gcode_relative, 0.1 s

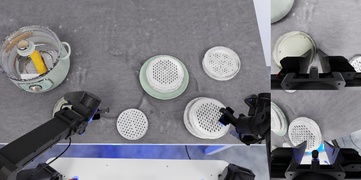R 182 -304 77, 19 28 -94, -56 -76 -34, 58. L 265 199 15, 46 7 -88, 12 -99 -2, 25. Camera -1 -3 884, 37 2 -93, 0 -100 -2

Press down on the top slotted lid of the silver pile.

T1 G91 G1 X0.5 Y0.4 Z0.2 A0.0 B0.0 C0.0 S59.8
T2 G91 G1 X0.0 Y0.0 Z0.0 A0.0 B0.0 C0.0 S23.5
